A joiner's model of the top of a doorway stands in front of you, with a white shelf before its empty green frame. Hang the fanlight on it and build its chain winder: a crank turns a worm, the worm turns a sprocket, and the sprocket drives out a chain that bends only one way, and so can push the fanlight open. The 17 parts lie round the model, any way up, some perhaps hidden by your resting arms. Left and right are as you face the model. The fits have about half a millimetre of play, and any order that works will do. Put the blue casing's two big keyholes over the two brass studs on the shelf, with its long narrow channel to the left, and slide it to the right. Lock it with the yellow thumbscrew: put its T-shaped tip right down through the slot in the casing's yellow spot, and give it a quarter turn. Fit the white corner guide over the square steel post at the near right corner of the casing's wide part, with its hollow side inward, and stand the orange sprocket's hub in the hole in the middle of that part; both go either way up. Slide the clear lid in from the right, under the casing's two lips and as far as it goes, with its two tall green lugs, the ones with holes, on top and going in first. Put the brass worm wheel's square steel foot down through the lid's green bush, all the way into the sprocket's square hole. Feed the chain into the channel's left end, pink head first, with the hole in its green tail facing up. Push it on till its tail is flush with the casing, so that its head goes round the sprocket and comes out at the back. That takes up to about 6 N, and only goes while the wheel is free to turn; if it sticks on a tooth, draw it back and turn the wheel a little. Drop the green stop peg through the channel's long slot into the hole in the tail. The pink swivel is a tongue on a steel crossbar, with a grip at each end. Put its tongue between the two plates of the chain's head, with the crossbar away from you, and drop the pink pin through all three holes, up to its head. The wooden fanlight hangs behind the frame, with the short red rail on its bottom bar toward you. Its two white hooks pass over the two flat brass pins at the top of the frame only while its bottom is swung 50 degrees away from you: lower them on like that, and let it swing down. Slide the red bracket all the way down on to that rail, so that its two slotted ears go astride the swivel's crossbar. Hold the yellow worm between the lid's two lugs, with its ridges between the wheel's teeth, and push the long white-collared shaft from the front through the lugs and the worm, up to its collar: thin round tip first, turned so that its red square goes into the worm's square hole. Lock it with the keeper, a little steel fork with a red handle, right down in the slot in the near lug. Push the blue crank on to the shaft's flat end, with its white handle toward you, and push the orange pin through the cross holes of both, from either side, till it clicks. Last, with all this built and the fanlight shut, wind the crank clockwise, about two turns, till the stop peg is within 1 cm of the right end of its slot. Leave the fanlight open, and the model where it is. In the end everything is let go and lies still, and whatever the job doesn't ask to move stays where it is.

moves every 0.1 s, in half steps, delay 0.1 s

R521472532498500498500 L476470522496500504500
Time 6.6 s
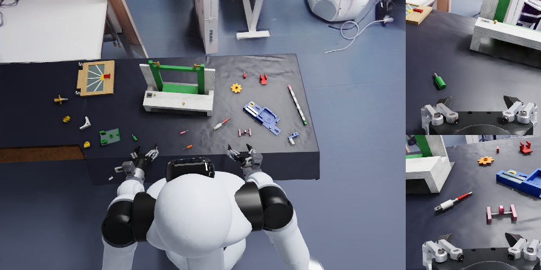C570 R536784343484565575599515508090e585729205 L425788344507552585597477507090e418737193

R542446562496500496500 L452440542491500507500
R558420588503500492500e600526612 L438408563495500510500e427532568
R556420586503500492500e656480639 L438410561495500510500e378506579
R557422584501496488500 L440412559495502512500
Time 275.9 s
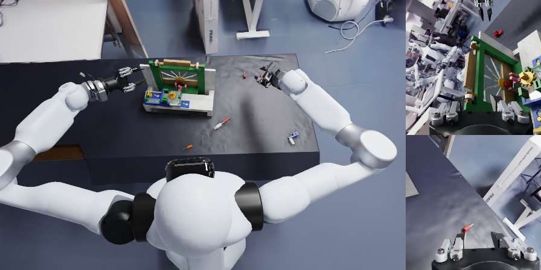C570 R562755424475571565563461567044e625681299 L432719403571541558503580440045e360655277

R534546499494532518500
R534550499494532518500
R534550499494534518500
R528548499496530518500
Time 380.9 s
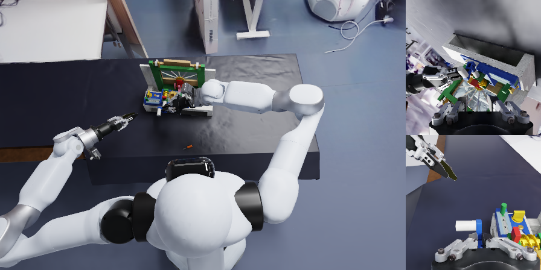C570 R444758376421562506507499600009e583680343 L421742365569534564431559542034e356685235

R501502508
R501500508
R501500508
R501500508
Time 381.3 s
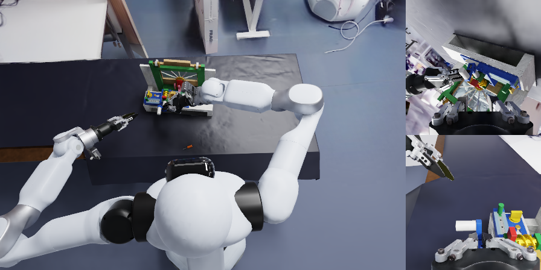C570 R445758378421562506507499600009e583680343 L421742365569534564431559542034e356685235

R501500506
R501500506
R502500504
R502500504
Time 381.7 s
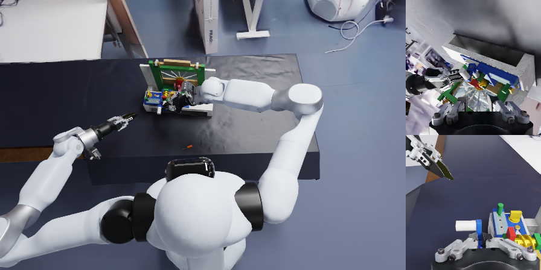C570 R445758378421562506507499600009e582680343 L421742365569534564431559542034e356685235

R502500504
R502500504
R502500504
R502500504
R502500504
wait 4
L517512494499504514500
L534522485499510530500
L548520480499514532500
L552522481499514532500
L554526477499516532500
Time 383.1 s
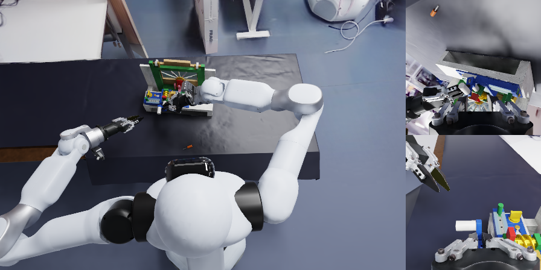C570 R445758378421562506507499600009e582680343 L427747362564549559423545546034e356684236

L559526475497518532500
L561530475495518532500
L563530474497518532500
L563534470495520532500
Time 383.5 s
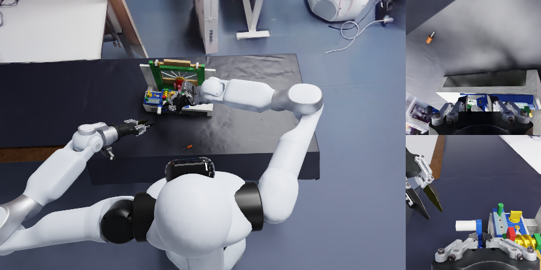C570 R445758378421562506507499600009e582680343 L439754358555566551420525555034e354678247

L565536468493522530500
L563536468493522530500
L563538468491522529500
L540524478495514516500
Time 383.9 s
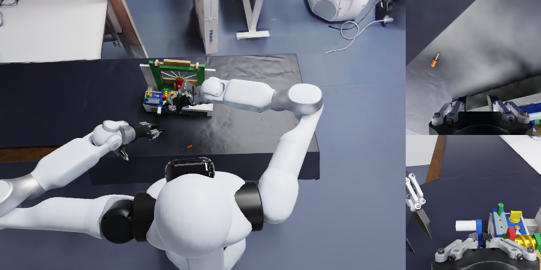C570 R445758378421562506507499600009e582680343 L450761353547578541424512564034e355670262

L538522481495514516495
L544532478492518523495e541438616
L561534471491526527500e563426640
L555536475491526529500
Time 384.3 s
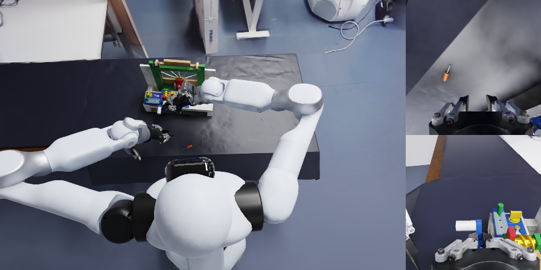C570 R445758378421562506507499600009e582680343 L460766349540586532431504573031e361661283

L553534475489526527500
L548530480490524523500
L529518491495514514500e576452571
L525514494495512514500e581446562
